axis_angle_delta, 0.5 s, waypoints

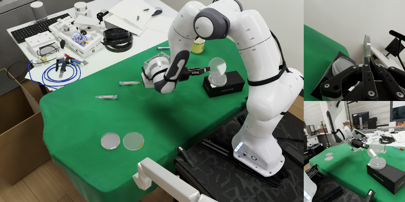R 402 -146 180, -38 -92 0, -75 31 58, 8. Camera -213 736 1053, 52 -43 -74, -63 -78 1

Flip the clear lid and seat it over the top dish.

position: 0.3 -0.2 0.1; rotation: 0.39 0.92 0.00 54.0; gripper: 0.0
